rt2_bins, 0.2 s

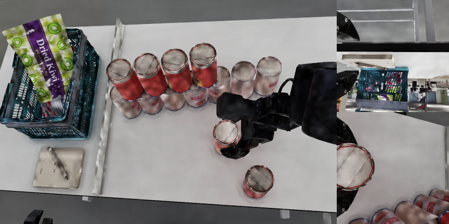R 393 -220 72, 2 53 -85, 100 -5 0, 64. L 183 289 32, 95 -4 -31, 31 -2 95, 54. Camera 145 -206 866, 38 16 -91, 3 -99 -16

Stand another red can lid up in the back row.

0 128 128 128 128 128 128 50 128 128 128 128 128 128 114
